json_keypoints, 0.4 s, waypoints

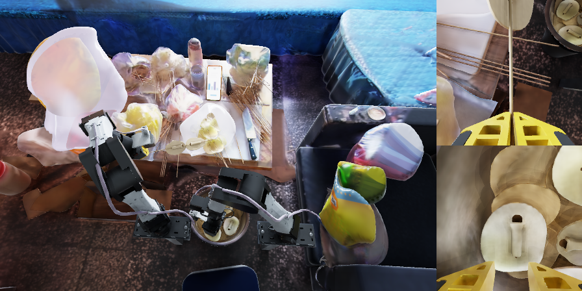R 27 47 313, -26 9 -96, 89 -37 -27, 24. L 257 320 554, 14 -48 -87, -96 -27 0, 1. Camera -138 17 1363, 48 2 -88, 5 -100 0
{"right": {"points": [57.6, 36.5, 428.0, 6.8, 55.1, 318.6, 46.2, 38.6, 306.5]}, "left": {"points": [241.1, 377.6, 657.6, 247.3, 316.8, 553.8, 267.4, 322.6, 553.7]}}

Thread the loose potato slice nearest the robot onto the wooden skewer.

{"right": {"points": [57.5, 36.6, 427.2, 6.8, 54.7, 317.7, 45.5, 38.4, 305.8]}, "left": {"points": [240.7, 377.5, 657.5, 247.5, 317.0, 553.6, 266.7, 322.7, 553.5]}}
